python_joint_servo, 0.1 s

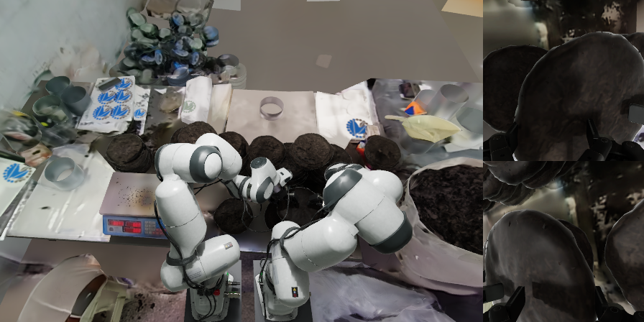R joints -90 16 44 -148 21 141 -50, 313 -338 193, 12 48 -87, -24 -84 -49, 80. L joints 24 34 -55 -148 3 172 -15, 330 -212 186, -14 -44 -89, -20 -86 46, 77. Camera -189 16 1408, 53 -1 -85, -1 -100 0
right.servo_j([-1.578, 0.281, 0.760, -2.584, 0.370, 2.457, -0.875])
right.gripper.move(0.080)
left.servo_j([0.422, 0.597, -0.964, -2.583, 0.055, 3.009, -0.260])
left.gripper.move(0.077)

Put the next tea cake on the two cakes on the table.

right.servo_j([-1.547, 0.209, 0.884, -2.694, 0.505, 2.472, -0.919])
right.gripper.move(0.079)
left.servo_j([0.604, 0.607, -1.104, -2.654, 0.047, 3.055, -0.219])
